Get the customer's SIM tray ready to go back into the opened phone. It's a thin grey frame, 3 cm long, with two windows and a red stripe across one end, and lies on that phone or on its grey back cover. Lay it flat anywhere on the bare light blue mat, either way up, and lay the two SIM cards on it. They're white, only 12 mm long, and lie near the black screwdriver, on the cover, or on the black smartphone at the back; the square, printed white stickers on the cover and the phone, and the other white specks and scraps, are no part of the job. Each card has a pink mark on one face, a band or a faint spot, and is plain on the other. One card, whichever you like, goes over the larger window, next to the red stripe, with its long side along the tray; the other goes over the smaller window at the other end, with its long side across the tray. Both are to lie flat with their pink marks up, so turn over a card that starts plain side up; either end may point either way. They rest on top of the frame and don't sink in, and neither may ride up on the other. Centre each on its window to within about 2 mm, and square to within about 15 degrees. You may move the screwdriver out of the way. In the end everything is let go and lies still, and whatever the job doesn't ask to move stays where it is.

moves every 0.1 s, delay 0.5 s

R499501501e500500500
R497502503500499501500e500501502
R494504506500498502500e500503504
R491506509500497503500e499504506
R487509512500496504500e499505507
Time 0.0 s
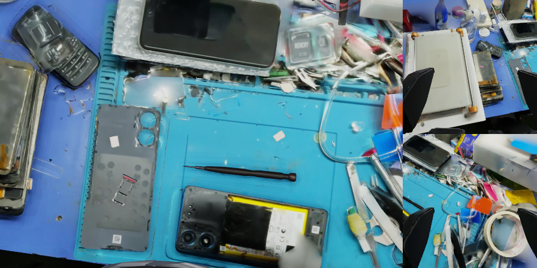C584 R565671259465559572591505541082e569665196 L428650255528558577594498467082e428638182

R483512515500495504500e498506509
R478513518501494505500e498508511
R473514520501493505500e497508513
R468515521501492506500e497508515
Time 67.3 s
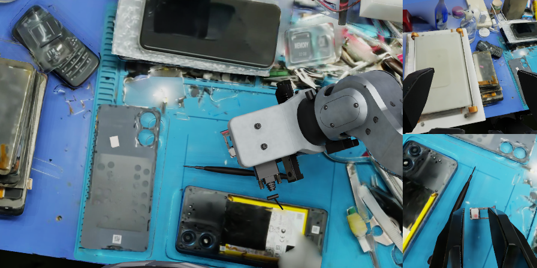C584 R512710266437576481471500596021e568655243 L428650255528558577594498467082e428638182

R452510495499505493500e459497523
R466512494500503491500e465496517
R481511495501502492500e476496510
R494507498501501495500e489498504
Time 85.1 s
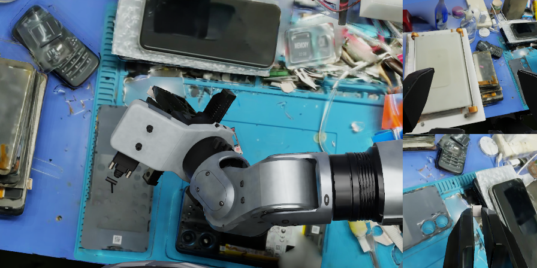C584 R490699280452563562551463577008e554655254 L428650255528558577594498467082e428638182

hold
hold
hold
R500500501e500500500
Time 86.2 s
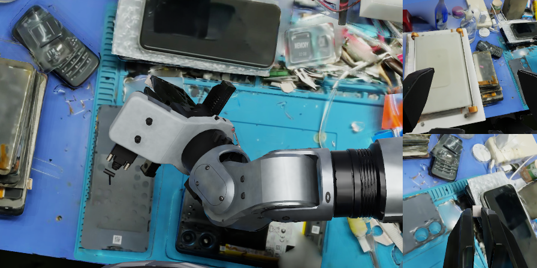C584 R489696283451559564552461576008e554655254 L428650255528558577594498467082e428638182

R492494507511489498500e501498500
R492493508513488497500e501498501
R491493507514487496500e500497501
R490493505515486496500e500497501
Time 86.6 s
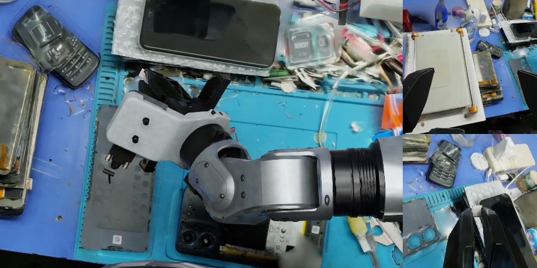C584 R487695285448555565549456576008e554654255 L428650255528558577594498467082e428638182

R491493504515485494500e500497501
R491494502516483492500e501496501
R492495501517482491500e501496501
R492497499517482489500e501496501
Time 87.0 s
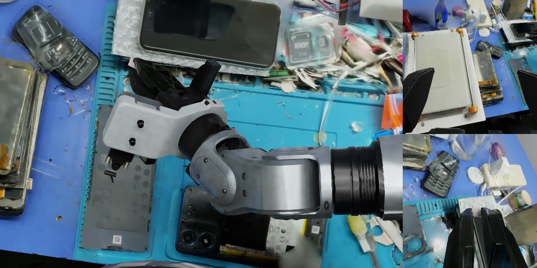C584 R485693287441548565538446575008e554653255 L428650255528558577594498467082e428638182

R493499498518481488500e500496501
R494501497518481486500e500496501
R496504495519480484500e501496501
R498506495519481482500e500496501
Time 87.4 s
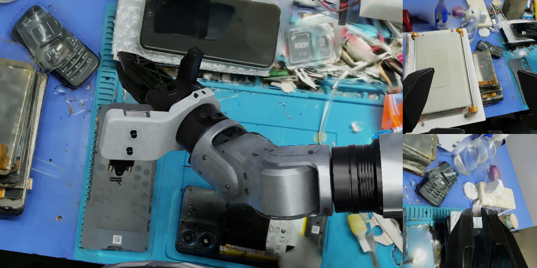C584 R481690288431541560518430569008e554652255 L428650255528558577594498467082e428638182

R501509495519481480500e501495501
R504511496519481479500e501495501
R507512497520482478500e501495501
R509514499521483477500e501496501
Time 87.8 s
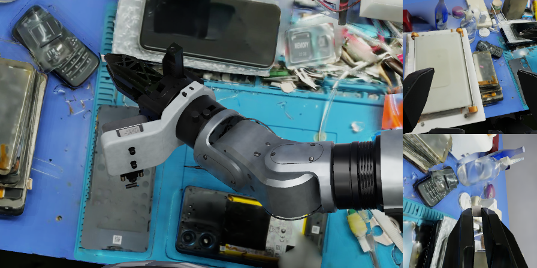C584 R478690287425540552496418557008e554651256 L428650255528558577594498467082e428638182

R511514500521485476500e500496501
R514514503521486475500e501496501
R517513505521487475500e501496501
R519513508521488475500e501496500
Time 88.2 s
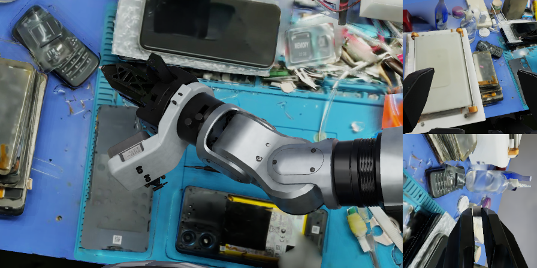C584 R478693285424548543462413530008e554649256 L428650255528558577594498467082e428638182

R520511510522489476500e501496501
R520509511522490476500e501496501
R520507513521492477500e501496500
R520505514521493478500e501497500
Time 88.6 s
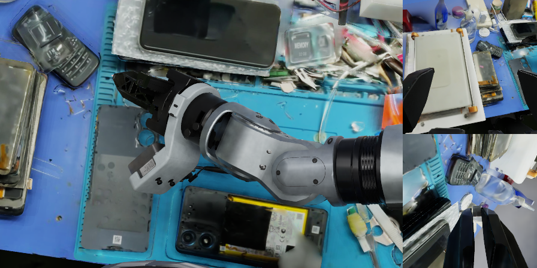C584 R482697285431558542436423501008e554647257 L428650255528558577594498467082e428638182

R520502515520494480500e501497500
R519500515520495482500e501496500
R517498514519495483500e501497500
R516497513518496484500e501497500
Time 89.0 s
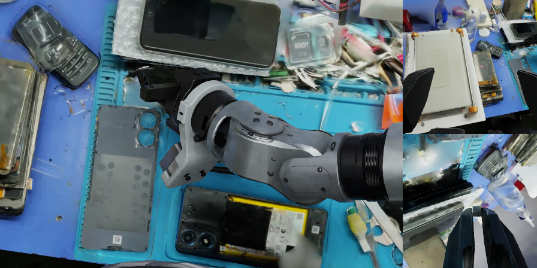C584 R487700288440564548421443478008e554646257 L428650255528558577594498467082e428638182

R514496512516496486500e501497500
R513496511514497488500e501497500
R511496510512498490500e501498500
R509496508510499492500e501499500
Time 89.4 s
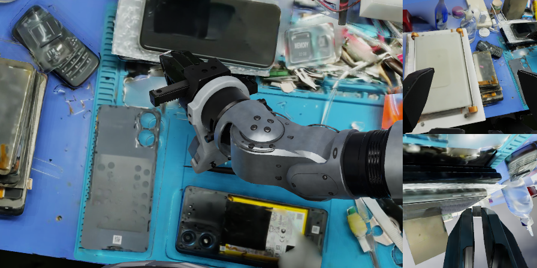C584 R493700292451564559413469461008e554645257 L428650255528558577594498467082e428638182

R508497507508499494500e501499500
R506498505506499496500e501499500
R505499504504500498500e500499500
R503499503
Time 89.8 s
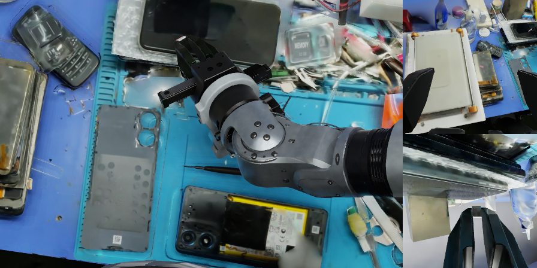C584 R497699296457560568412490453008e554644257 L428650255528558577594498467082e428638182

R503499503
R502499502
R502499502
R502499502
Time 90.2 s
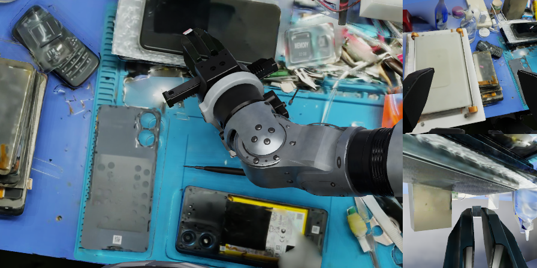C584 R498698297459557571413498451008e555644257 L428650255528558577594498467082e428638182

hold
hold
hold
hold
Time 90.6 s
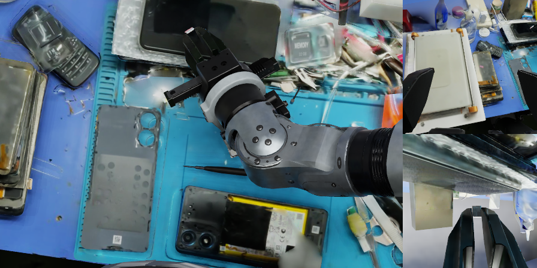C584 R499698298459556572413499451008e555644257 L428650255528558577594498467082e428638182

hold
R500503500
R500505500
R499506499
R499507498
R499507498
R500507498
R499506497
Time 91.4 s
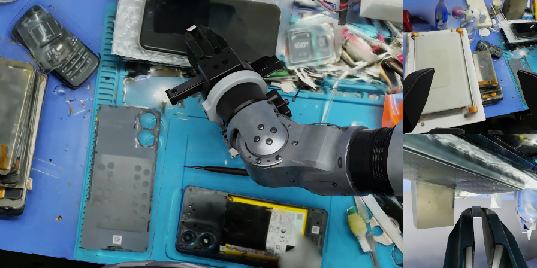C584 R499698298460556573412500452008e554644257 L428650255528558577594498467082e428638182

R499506497
R499507497
R499507498
R499507498
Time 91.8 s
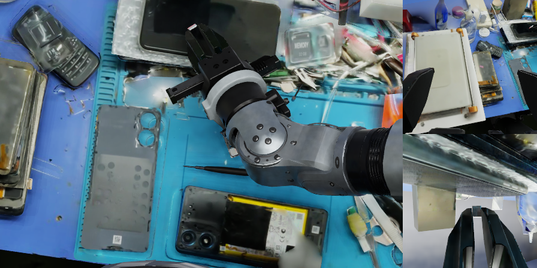C584 R500699299460555573412500452008e554645257 L428650255528558577594498467082e428638182

R499506498
R499507497
R499507497
R499507497
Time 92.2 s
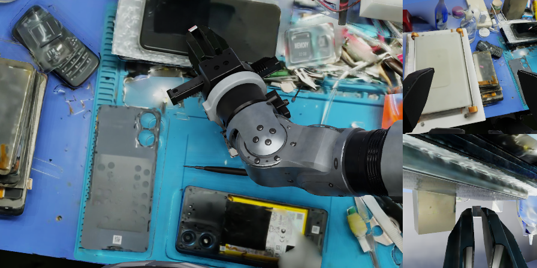C584 R500701299460555573412500452008e554646257 L428650255528558577594498467082e428638182

R499505498
R499504498
R499503497
R499503497
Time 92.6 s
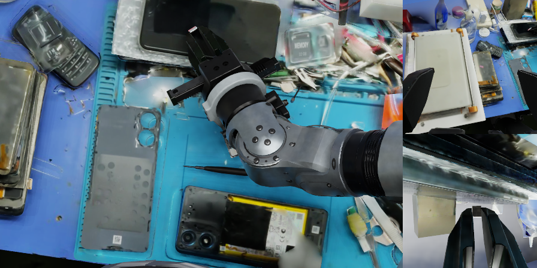C584 R500702299460555573412500452008e553647257 L428650255528558577594498467082e428638182

R499503497
R499503497
R499502497
R499501498
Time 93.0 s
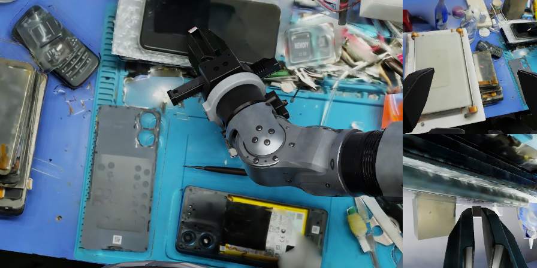C584 R500703299460555573412501452008e553648257 L428650255528558577594498467082e428638182

hold
hold
hold
R500500500499500500512
R500500500499500500512
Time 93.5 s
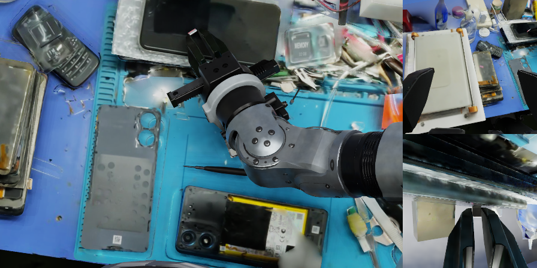C584 R499703298460556573412500452008e553648257 L428650255528558577594498467082e428638182

R500500500499500499508
hold
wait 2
R500497501
R500494501
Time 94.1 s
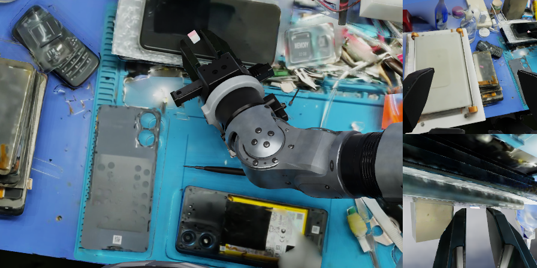C584 R499704298460556572413500452018e553648257 L428650255528558577594498467082e428638182

R500487501502498498500
R501481501503495495500
R501486500503496496500
R501496497501497497500
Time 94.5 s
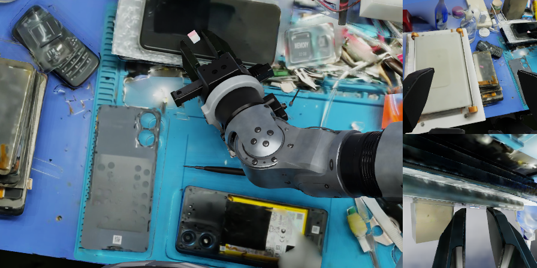C584 R499704298460557572413500451018e553648257 L428650255528558577594498467082e428638182

R500501497
hold
hold
hold
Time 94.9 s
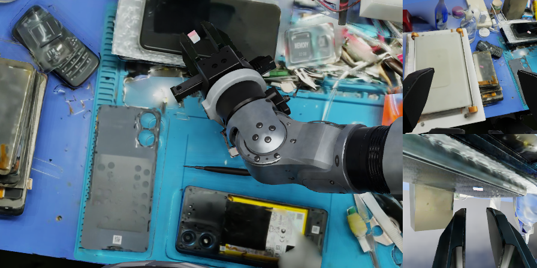C584 R499698299459556572414503449018e554644258 L428650255528558577594498467082e428638182

hold
R500500500e500500500
R499501500499501501500e500501500
R498501500497502503500e499501500
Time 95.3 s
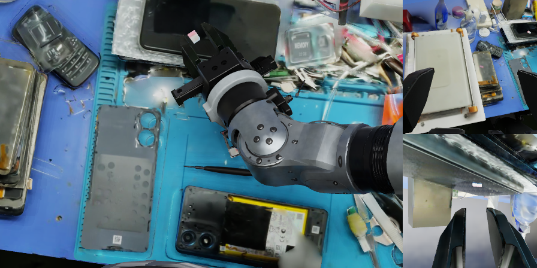C584 R499698298459556572415505448018e554643258 L428650255528558577594498467082e428638182

R496502499494503506500e499502500
R495503499491505508500e500503500
R493502499490506510500e499504500
R492502499489507512500e499504500
R491502499488507514500e499505500
R490501499486508516500e499505499
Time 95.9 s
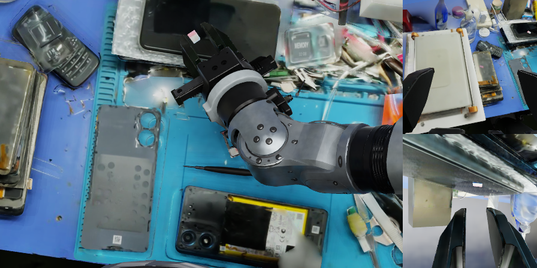C584 R499698298459557571415504448018e554643258 L428650255528558577594498467082e428638182

R488500499485509517500e499506499
R487498500484511519500e499506499
R486496501484512521500e499507499
R486494502483513523500e499506499
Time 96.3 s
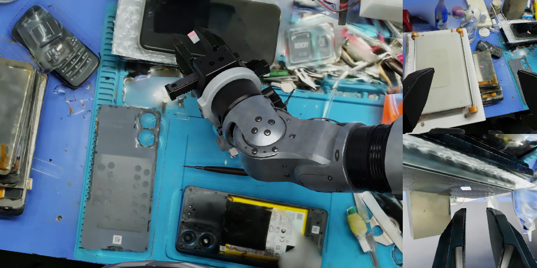C584 R497699297457560567412489454018e554644258 L428650255528558577594498467082e428638182

R486492504483513525500e499507499
R487491505483515526500e499507499
R488490507483516527500e499507498
R488488509482517527500e499507498
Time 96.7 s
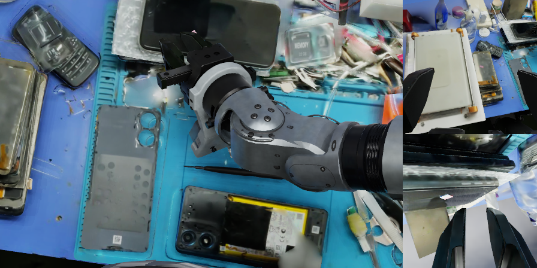C584 R493699296452563561412465467018e554645257 L428650255528558577594498467082e428638182

R491487511482518528500e499507498
R493486512483519529500e499507498
R496486514483521529500e499508498
R498487515483522529500e499508498
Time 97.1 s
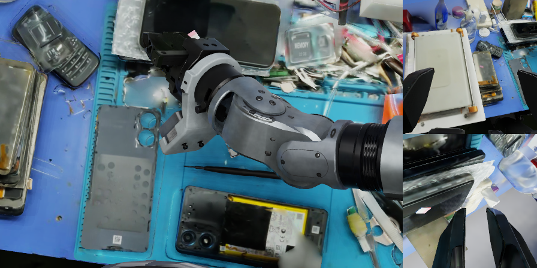C584 R488697297443559556425434493018e554648257 L428650255528558577594498467082e428638182

R501488516483523528500e499508498
R505490516483524527500e499508497
R508493515482524527500e500508497
R510495515482524526500e500507497
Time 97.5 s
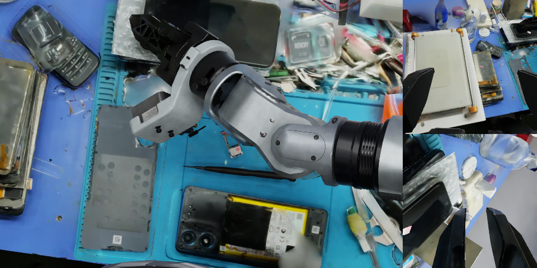C584 R486694300437553557447417519018e554650256 L428650255528558577594498467082e428638182

R511497513482525525500e499507497
R513500511482525523500e499508497
R514503509482525522500e499508497
R515505506482524520500e500507497
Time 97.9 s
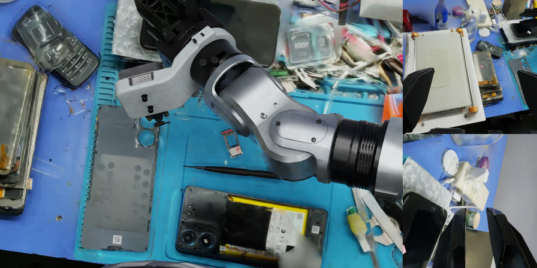C584 R487691305438545564483413546018e553652255 L428650255528558577594498467082e428638182

R514507503481523519500e499507497
R513509500481522517500e500507497
R512510497481521516500e499507497
R511511494481520515500e500506497
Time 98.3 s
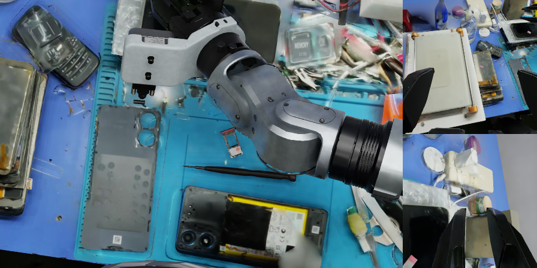C584 R491691308446544572522425562018e553655254 L428650255528558577594498467082e428638182

R510511492481518514500e500506496
R507511490481516513500e500506497
R505510489482515512500e500506497
R504509487483514511500e500505497
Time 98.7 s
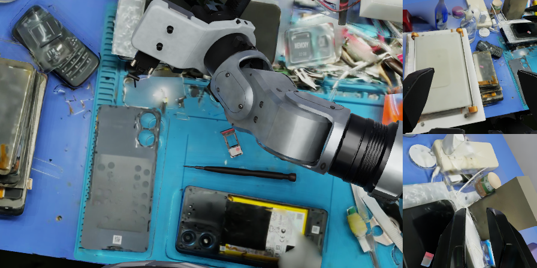C584 R496694309457550575556449566018e553657253 L428650255528558577594498467082e428638182

R502509486483512510500e500505497
R501507486484510509500e500505497
R500506486485508508500e500505497
R500505487487507507500e500504497
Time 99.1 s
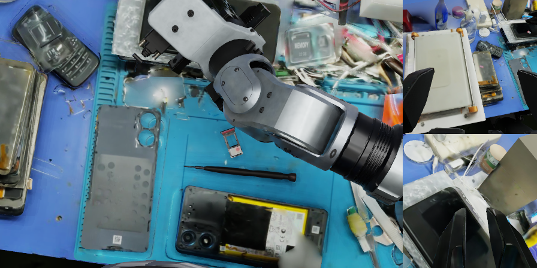C584 R499698306463559572572469562018e553659252 L428650255528558577594498467082e428638182

R499504488489506507500e500504497
R498503489490505506500e500503498
R498503490492504505500e500503498
R497502492493503504500e499502499
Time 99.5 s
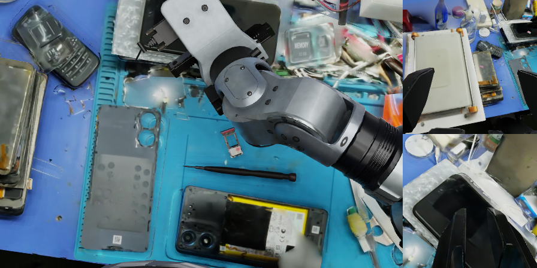C584 R500700302467568565583488555018e553660251 L428650255528558577594498467082e428638182

R498501494495502503500e500502499
R498501496497501502500e499501499
R498501497
R499501498
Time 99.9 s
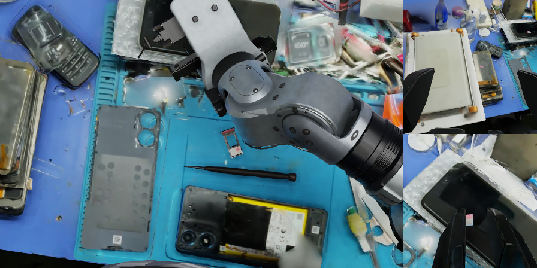C584 R501701299467573560587499550018e554661250 L428650255528558577594498467082e428638182

R499501497
R499500498
hold
hold
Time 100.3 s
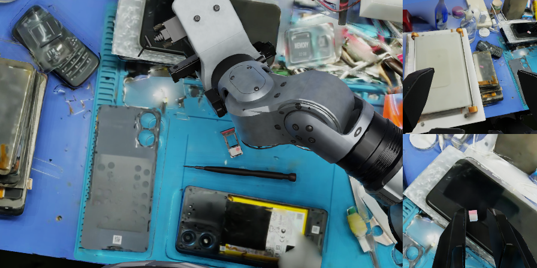C584 R500702298466575557588503548018e554662250 L428650255528558577594498467082e428638182

hold
hold
hold
hold
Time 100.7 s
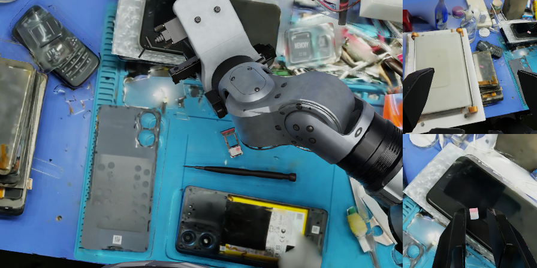C584 R500702297466575557588504547018e554662250 L428650255528558577594498467081e428638182

R500502499500498500500
R500503499500496500500
R500505499500494500500
R502506499501494499500
R502506500501495499500
R503505501501496499500
R502506500500497499500
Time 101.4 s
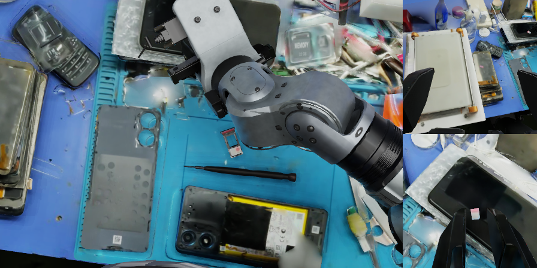C584 R500702297465575556587505548018e554662250 L428650255528558577594498467082e428638182

R503506501500498499500
R502506501
R502506501501498499500
R503506501
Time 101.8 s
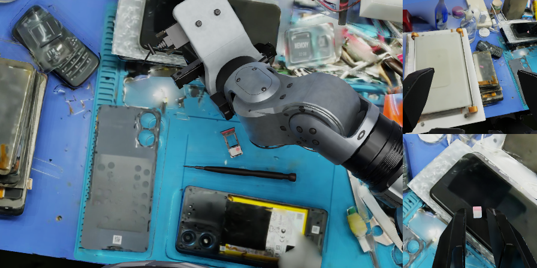C584 R500703296461575554584505554018e555661250 L428650255528558577594498467082e428638182

R503506500
R503505501
R503503501
R502503501
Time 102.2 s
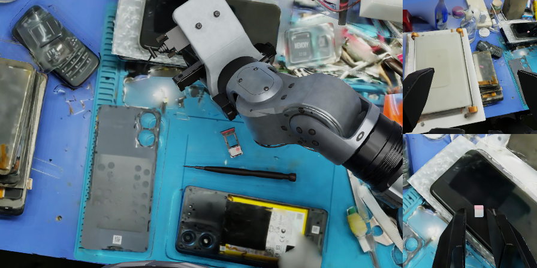C584 R500705296459575553582505557018e555661250 L428650255528558577594498467082e428638182

R502503500
R502503501
R502502500
R502502500
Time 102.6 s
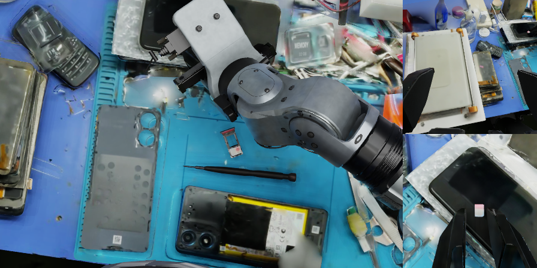C584 R500706296458574553581505558018e555661249 L428650255528558577594498467082e428638182

R502502499
R502502499
R501502499
R501502499
R501501499
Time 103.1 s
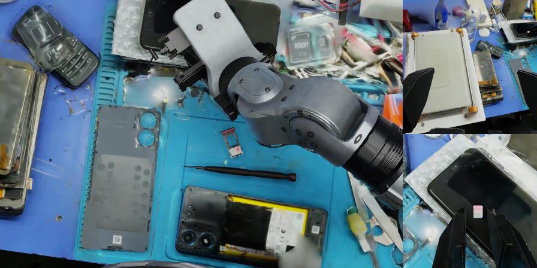C584 R500706296458574553582504558018e555661249 L428650255528558577594498467081e428638182

R501501499499500500488
R501501499499500500488
R500501499499499500494
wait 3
R500497499
R500494499
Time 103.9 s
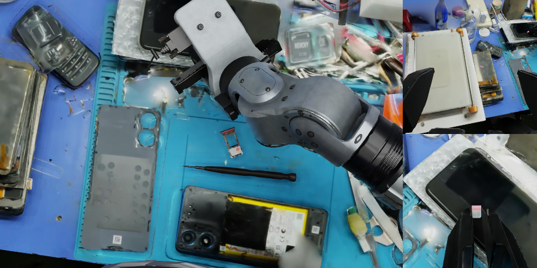C584 R500706297459574553582504557008e555661250 L428650255528558577594498467082e428638182

R501486498500504499500
R500478497500508499500
R500473491501514500500
R500474485502519500500
R498480488502513502500
